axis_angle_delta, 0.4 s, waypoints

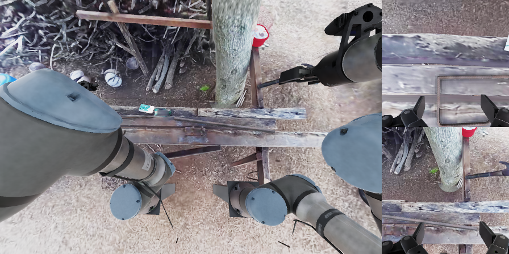R 374 -303 416, 48 1 -88, 1 -100 -1, 88. L 416 532 88, 7 1 -100, 4 -100 0, 87. Camera 76 9 754, 38 2 -93, 3 -100 -2

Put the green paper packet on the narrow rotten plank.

left position: -1.4 1.5 -6.3; rotation: -0.13 0.99 -0.10 3.4
